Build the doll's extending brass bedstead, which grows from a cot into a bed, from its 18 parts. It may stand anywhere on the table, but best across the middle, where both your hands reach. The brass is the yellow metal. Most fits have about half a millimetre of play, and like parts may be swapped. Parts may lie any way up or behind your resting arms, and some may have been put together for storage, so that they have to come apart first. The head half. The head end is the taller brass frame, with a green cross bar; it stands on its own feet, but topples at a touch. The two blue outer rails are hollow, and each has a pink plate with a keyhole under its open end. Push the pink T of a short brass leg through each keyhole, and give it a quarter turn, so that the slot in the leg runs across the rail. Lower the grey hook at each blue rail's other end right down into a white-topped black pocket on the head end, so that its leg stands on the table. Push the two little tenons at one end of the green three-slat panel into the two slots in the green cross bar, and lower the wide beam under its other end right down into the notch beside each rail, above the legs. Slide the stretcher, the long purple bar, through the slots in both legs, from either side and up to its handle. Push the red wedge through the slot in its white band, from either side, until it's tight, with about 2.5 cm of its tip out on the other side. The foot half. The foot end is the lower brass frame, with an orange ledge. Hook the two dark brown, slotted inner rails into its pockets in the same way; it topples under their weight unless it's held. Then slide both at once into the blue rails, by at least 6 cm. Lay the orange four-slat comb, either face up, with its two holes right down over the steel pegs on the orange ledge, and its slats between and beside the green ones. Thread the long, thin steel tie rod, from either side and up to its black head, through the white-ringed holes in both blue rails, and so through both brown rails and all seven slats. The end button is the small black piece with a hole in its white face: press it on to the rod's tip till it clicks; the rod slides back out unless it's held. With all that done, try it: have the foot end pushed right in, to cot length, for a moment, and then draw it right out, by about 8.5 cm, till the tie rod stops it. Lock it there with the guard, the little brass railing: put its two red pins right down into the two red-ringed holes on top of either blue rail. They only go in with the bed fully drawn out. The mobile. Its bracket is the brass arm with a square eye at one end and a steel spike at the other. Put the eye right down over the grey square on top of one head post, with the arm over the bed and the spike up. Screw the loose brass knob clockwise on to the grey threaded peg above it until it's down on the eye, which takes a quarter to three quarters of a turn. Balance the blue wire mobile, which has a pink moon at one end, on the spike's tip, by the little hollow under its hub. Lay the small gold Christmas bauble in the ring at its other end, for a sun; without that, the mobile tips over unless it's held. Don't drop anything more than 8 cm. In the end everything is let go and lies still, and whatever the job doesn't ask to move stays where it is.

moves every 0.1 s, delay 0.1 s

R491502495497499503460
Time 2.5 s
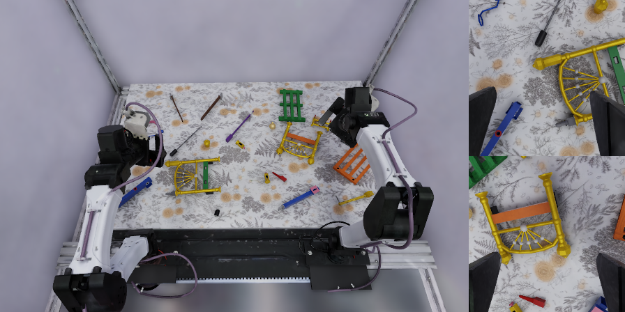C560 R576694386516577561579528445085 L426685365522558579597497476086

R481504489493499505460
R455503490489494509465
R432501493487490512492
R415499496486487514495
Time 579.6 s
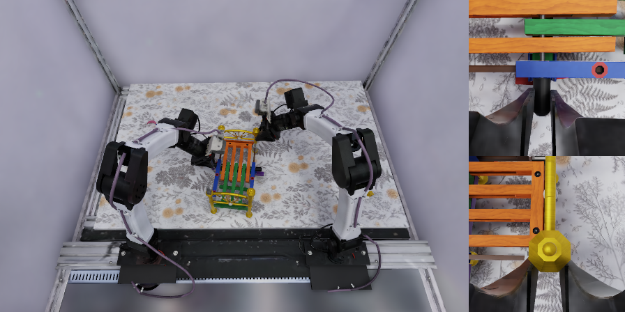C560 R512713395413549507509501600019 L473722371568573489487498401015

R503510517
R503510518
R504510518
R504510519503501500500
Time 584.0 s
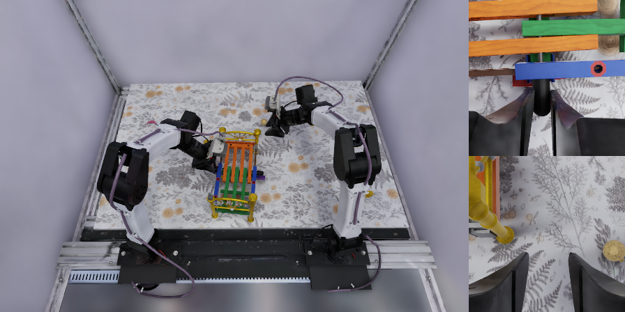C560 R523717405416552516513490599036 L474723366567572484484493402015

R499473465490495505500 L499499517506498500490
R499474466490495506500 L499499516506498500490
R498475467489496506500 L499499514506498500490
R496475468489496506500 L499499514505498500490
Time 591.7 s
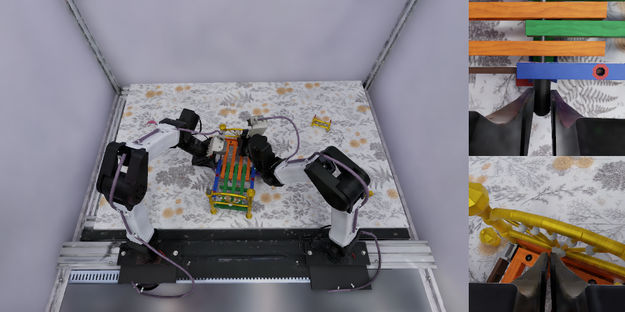C560 R496715396464524590592525530003 L474722370567573489486499401015

R503505508498498498500
R505507508498498497500
R506507509498499497500
R507508508498499497500
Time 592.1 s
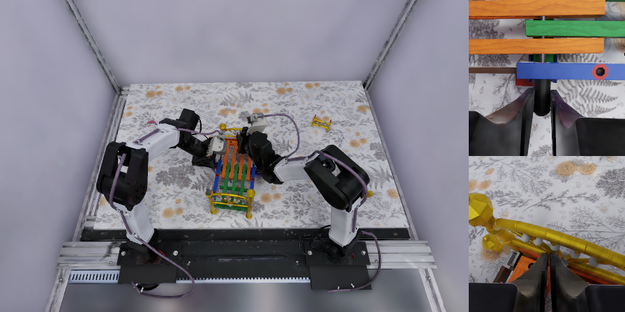C560 R495714397462523590591526532003 L474722370568573489486499401015

R507508508498500497500
R507508507498500497500
R507508506498500497500 L500501498
R507509505498500497500 L499501498
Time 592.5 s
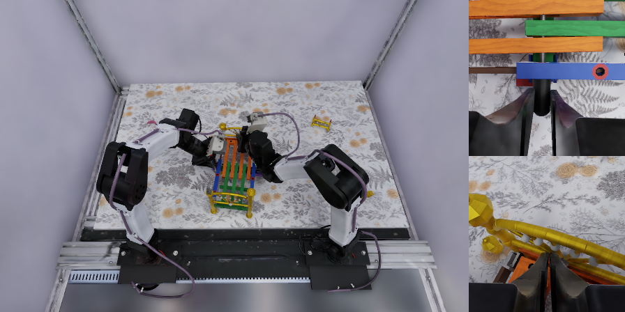C560 R495714398462523590591526532003 L474722371568573490486499401015

R507508505498500497500 L499501498
R507508505498500497500 L499501498
R507508505498500497500
R507509503498501497500
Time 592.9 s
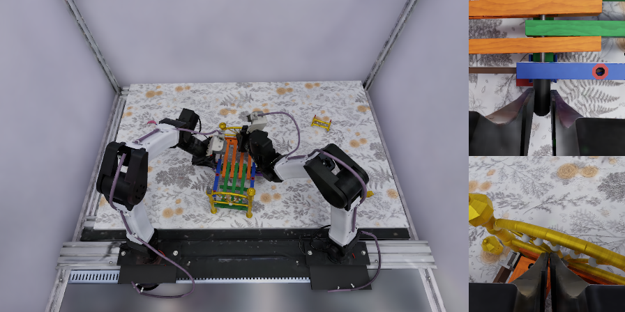C560 R495714399461523589591526533003 L474722371568573490486499401015

R505509499498501497500
R503508497498501497500
R503508497498501497500
R503508497498501497500
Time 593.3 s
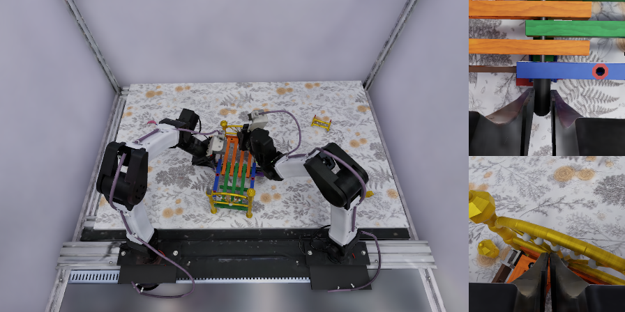C560 R496714400461523589591525533003 L474722371568573490486499401015

R503508497498501497500
R503508497498501498500
R503507497498501498500
R503505498
R503504499
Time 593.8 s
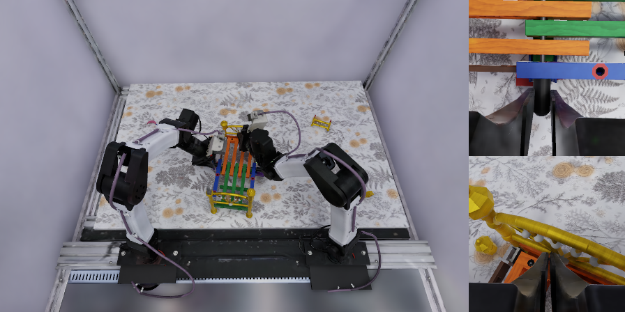C560 R496715399462525589591524533003 L474722371568573490486499401015

R503503499
R503502499
R503502499
R503502499
R503502499
R502502499
R502501500
hold
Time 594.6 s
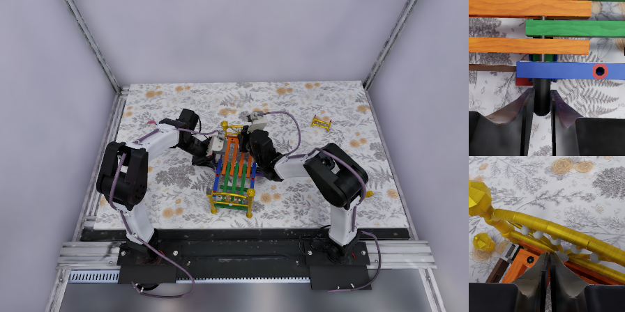C560 R496716399462526589592524532003 L474722371568572490486499401015

hold
R502499501
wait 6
R501498499
R501498497
R503496491
R504493486
R507490482500502500500
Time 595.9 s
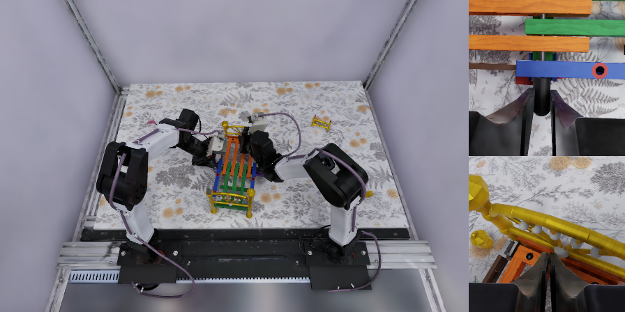C560 R500719397466529590593522528003 L474722370568572489486499401015

R502479482502501502500
R507475475501505502500 L500500501500500500518
R511472471501509503500 L500500501500500500518
R518466465502512504500 L500500501500500500517
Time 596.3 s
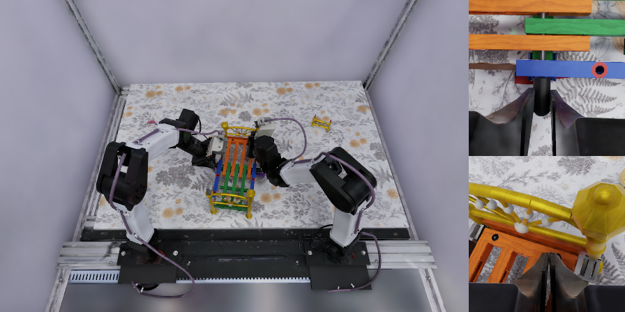C560 R508719392477532592597517518003 L473722369568572487485496401029

R521460464503514506500 L500500505
R527458468504515507500 L496497505502500501500
R532460472504515507500 L491495502501501501500
R536470476501514504500 L485487502
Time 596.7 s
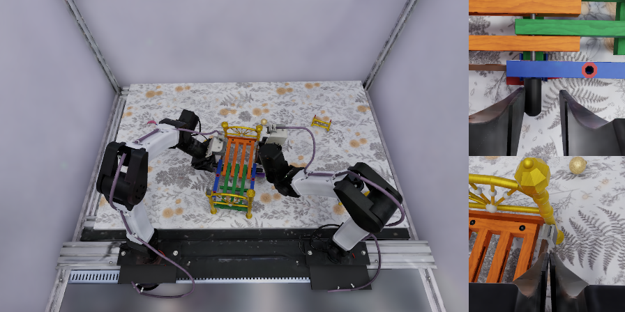C560 R520710383495530595599517500003 L473722368568572486484496401031

R539481478498512501500 L478479503
R533494486489507495500 L475473508501499502500
R526505492481503491500 L476468512503498501500
R523517504471501488500 L483472512505499500500
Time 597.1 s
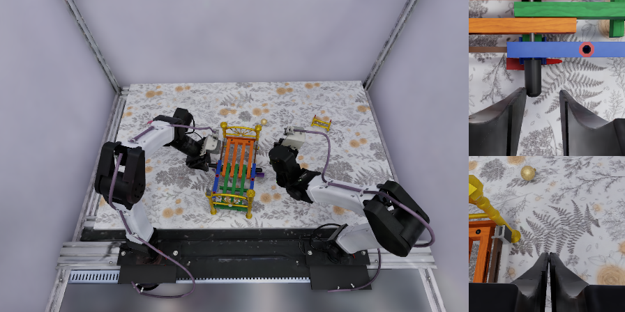C560 R538709378514539591598505482003 L467718369568572485485493401031

R516520514466499488500 L490477512506499500500
R516523525461498493540 L495482510506500500500
R520529527456498497540 L498483510507500500500
R527521536459499505540 L499484512507499500500
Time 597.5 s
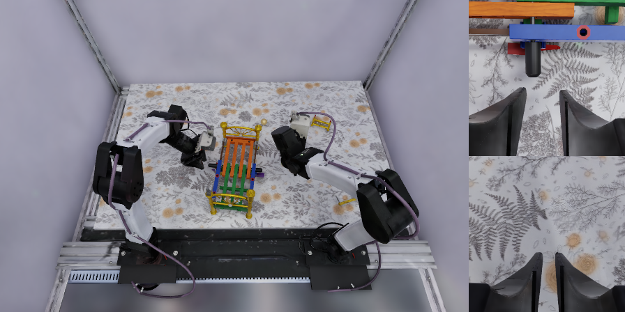C560 R551717387531566569595485473043 L465717369567572484485492401031

R530511545464500512540 L499484512507499499500
R533502553475500518539 L499484512507499499500
R534497558483499521524 L499484512507499499500
R535499560492498521500 L499485511507499500500
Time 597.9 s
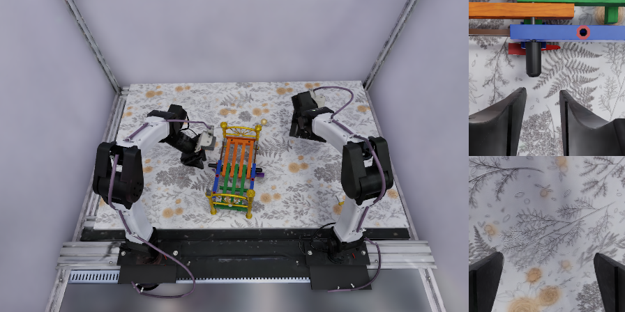C560 R569719402532582547592484465084 L465716370568572485485494401031

R534500564499498520500 L499490508505499500500
R521505552502496516500 L499496504
R508508540503495513500 L498502502
R489502525504493511500 L498504502
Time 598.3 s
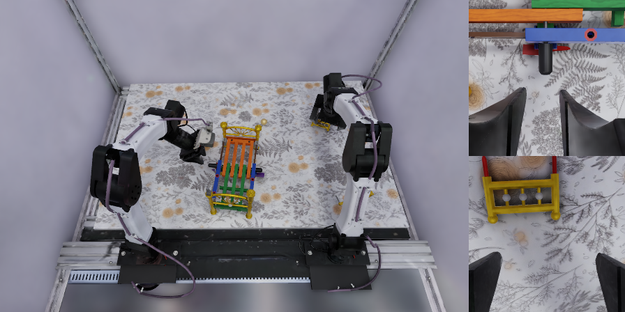C560 R588725415528588539590491457084 L465712371569572489485499401031

R477493521505492509500 L499504502
R472485520507492508500 L499504501
R474482521508492508500 L499504501
R474484520508493507500 L499503501
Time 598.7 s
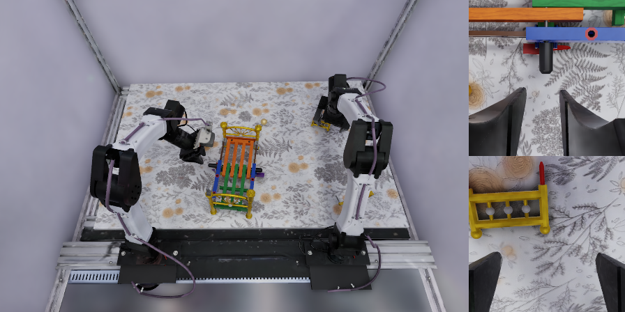C560 R589727415526589538590492458084 L465712371569572489486499401031

R474484520507493507500 L499503501
R476485518507493506500 L500503501
R481490514505495506500 L500503500
R490499505502497504500 L500503500
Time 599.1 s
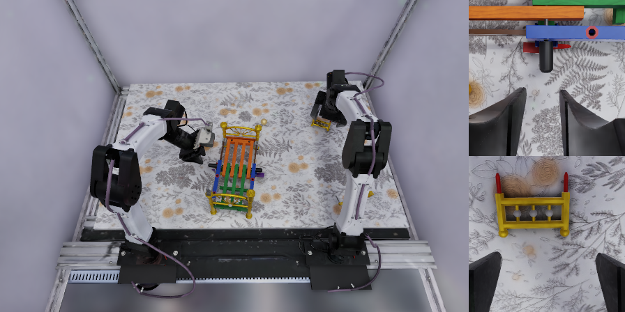C560 R582723420519588544593499463084 L465712371568573489486499401031

R498501502 L500502500
R502501501 L500502500
R503501501 L500502500
R503501501 L500502500
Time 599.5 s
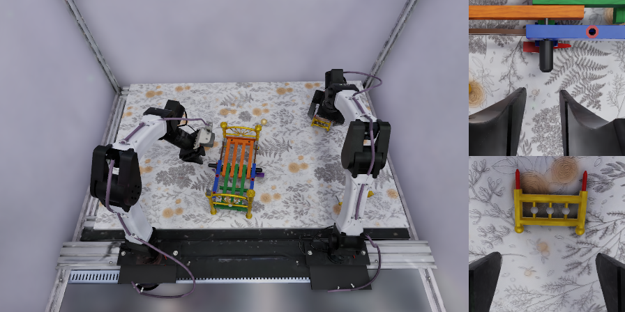C560 R581723420517588545593501464084 L464713371568573489486498401031

R502501501
R502501500
R501502500
R501502499
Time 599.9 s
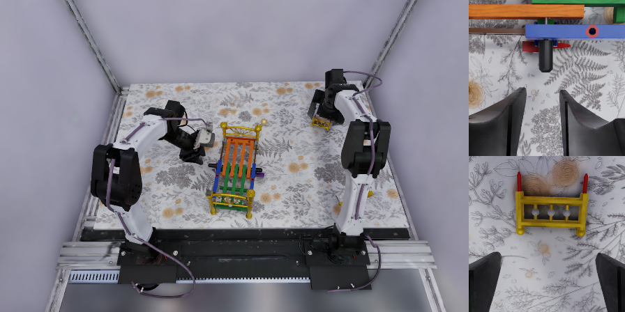C560 R581723421517588545593501464084 L464713371568573489486498401031

R501502499
R502502498
R501502498
R502504502500501499500
R503506506501501499500
R505514510
R506519512
R506519513
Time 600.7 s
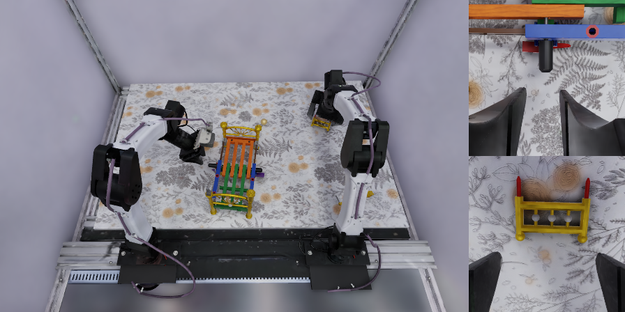C560 R582727422517588545593501464084 L464713371568573489486498401031

R506510510
R506504510503501499500
R507500510503501499500
R507501510503501499500
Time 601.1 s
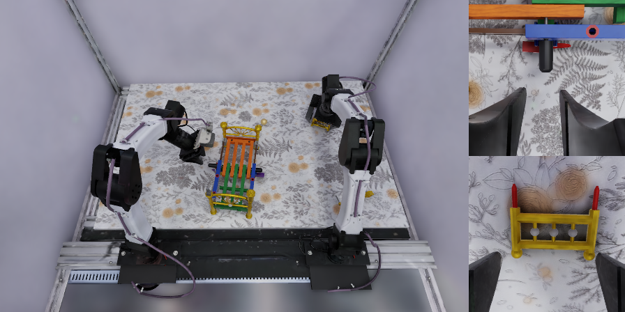C560 R582732424517588545593500464084 L464713371568573489486498401031

R508504509
R507502508
R507500509
R507498509
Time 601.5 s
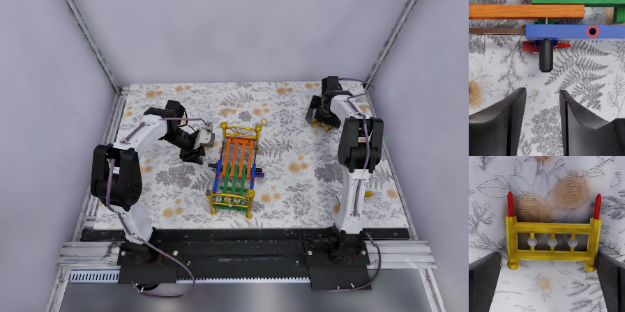C560 R582735424517588543593500463084 L464713371568573489486498401031

R507498510502501499500
R506497508
R506497507
R505497503
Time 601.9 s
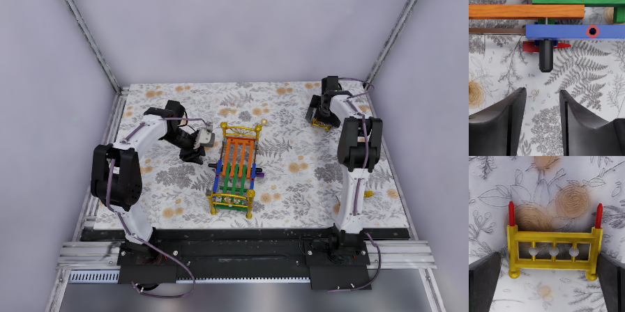C560 R583736426517588545593500463084 L464713371568573489486498401031

R505497503
R505497503
R505497503
R505497501
R504498500
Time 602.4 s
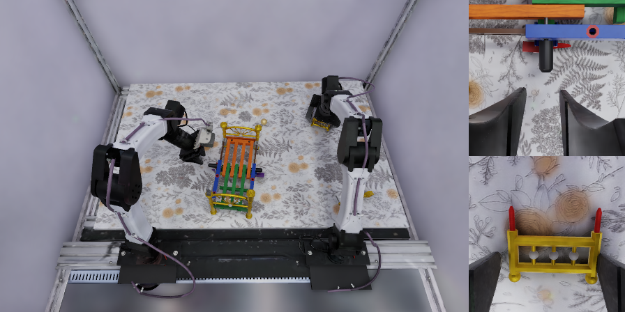C560 R583736427518588545593500463084 L464713371568573489486498401031

R502498499
R500498499
R499498499
R499498499
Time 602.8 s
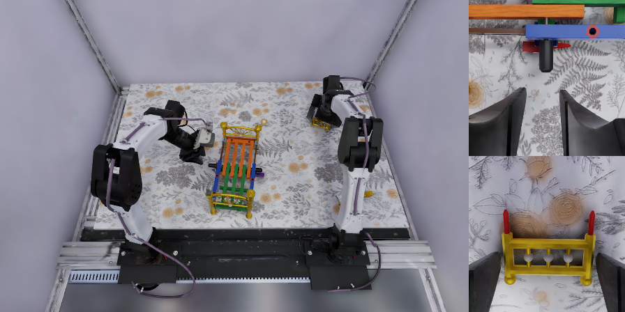C560 R584735427518587545593500462084 L464713371568573489486498401031

R499498499
R499498499
R499498500
R499498500
R499498500
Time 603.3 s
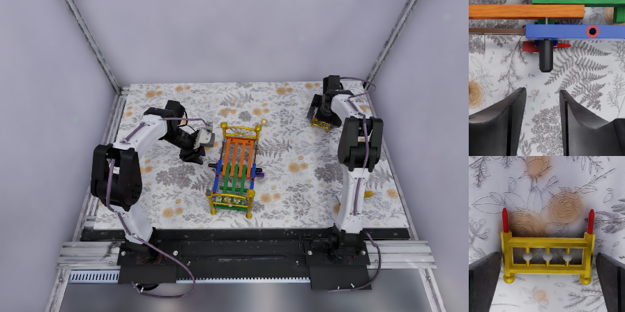C560 R584735426518588544593500462084 L464713371568573489486498401031

hold
hold
R499499500501500500460
R499499500501500500460
R499499500501500500460
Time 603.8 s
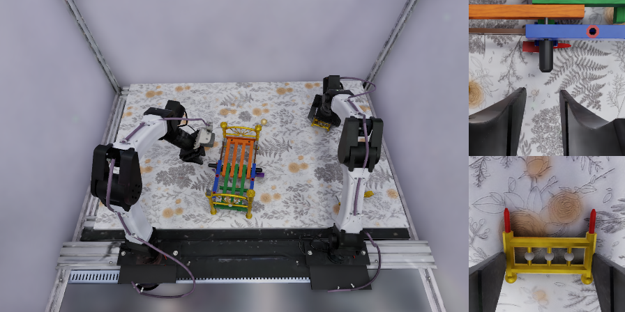C560 R584735426518588544593500462076 L464713371568573489486498401031

R500499500501500500460
R500499500501500500460
hold
hold
hold
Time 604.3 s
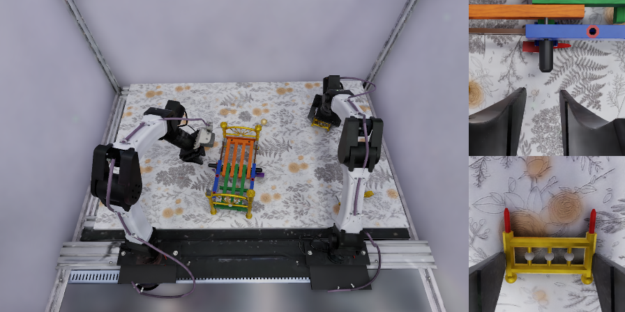C560 R584735427518588545593500462076 L464713371568573489486498401031

hold
hold
hold
hold
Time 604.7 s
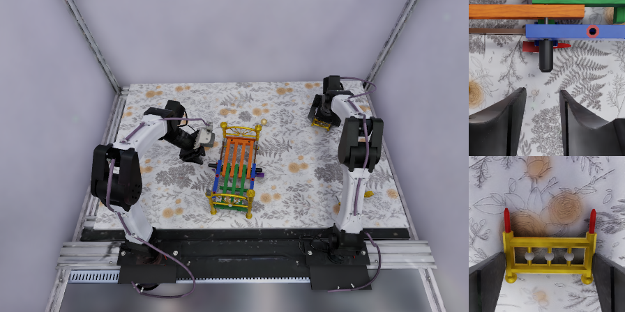C560 R584735427518587545593500462076 L464713371568573489486498401031

hold
R500498497498500500490 L501497496493494503500
R499496494496500500490 L501495493487487506500
R497486494497501502490 L512488496481478510500
R494476494498502503490 L521483497476472514500
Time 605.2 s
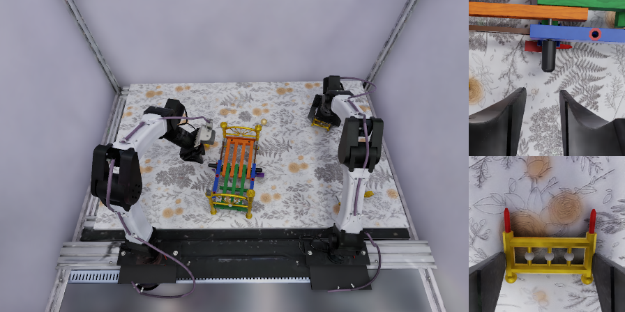C560 R584735426519587545593500462076 L465711373567573491495492400031

R477466489500509513490 L533482497474467516500
R461456486503516523490 L538485495473464516500
R442450474503522533490 L539489491472459515500
R427451461502525539490 L540491491473457515500
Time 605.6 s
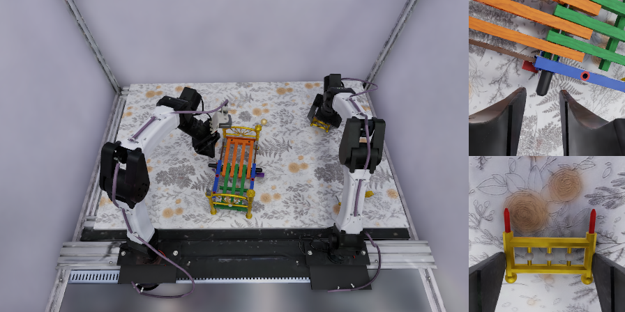C560 R577725421510589544585515450076 L479704373560580492529470409031

R420461445495527542490 L544490491475454513500
R419470438490529544490 L548489492477453511500
R425475436485530544490 L552488491479452508500
R430478433482531543490 L555487493481451506500
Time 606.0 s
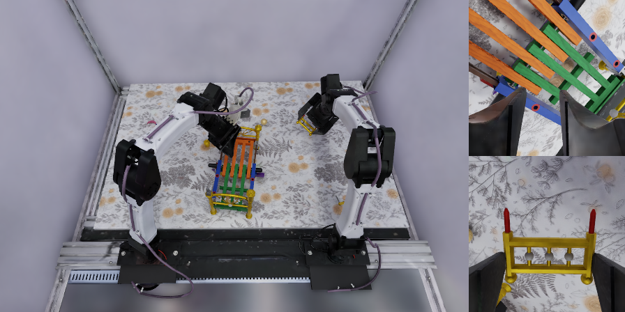C560 R556715404488591540560538430076 L495700369554584497563457436031

R437477432479531542490 L559487494482451504500
R441476431477531540490 L563486495484450501500
R446478430473531539490 L562486493487456499500
R450481429470530537490 L559487491490462497500
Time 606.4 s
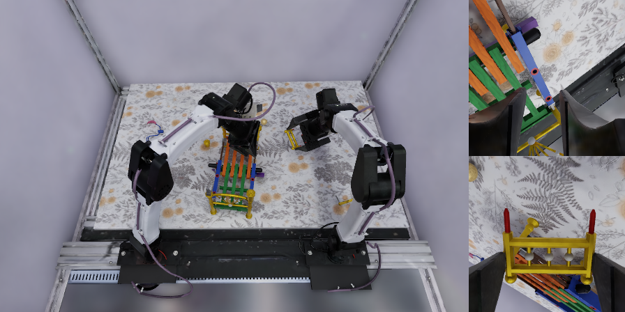C560 R542709386470590533529541413076 L511696366552585503582451469031

R459488433471525531490 L543489496495474497500
R467493438474520525490 L528492501499483498500
R478496458480513517490 L514496506501489499500
R485498474485507512490 L507497508503493499500
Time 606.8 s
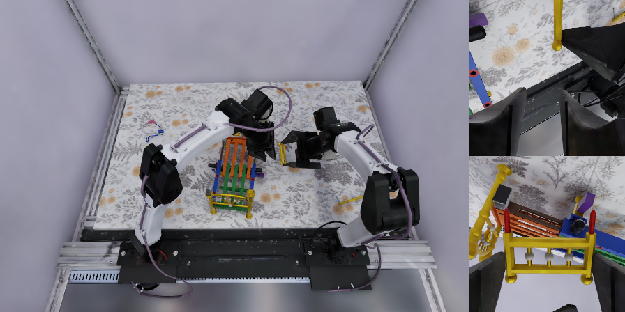C560 R533706368456586524501527404076 L522694362553585507585448489031

R490498489490504508490 L504499507504496500500
R492501492491502506490 L504499506504497500500
R493502492492501505490 L504499506504498500500
R493501493493500505490 L504499506504499500500
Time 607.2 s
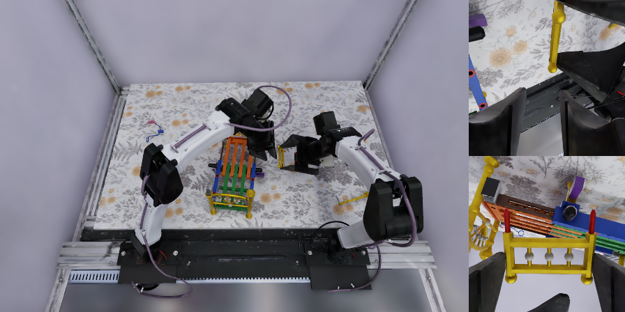C560 R533705368454586523497524403076 L522694362552585508585449491031

R493501493493499504490 L504499506504499499500
R493501493493499504490 L503498505504500499500
R494502493494499503490 L502499503
R496502495495500502490
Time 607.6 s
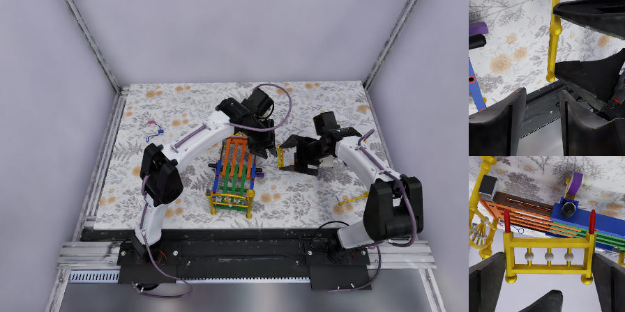C560 R532705366452585520497521402076 L523694365552584512585448490031

R497503498496500501490
R499502500 L499500498
L499501497
R500498502 L499501497
